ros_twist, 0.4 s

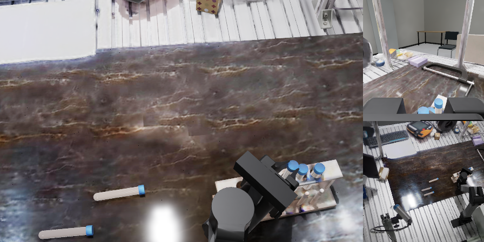R 426 -209 130, 62 -78 -2, -78 -62 -3, 15. Camera 149 6 805, 50 -5 -86, -9 -100 0

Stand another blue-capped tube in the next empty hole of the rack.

twist: {linear: {x: 0.001, y: 0.000, z: -0.028}, angular: {x: 0.00, y: 0.00, z: 0.00}}
gripper: {position: 0.000}
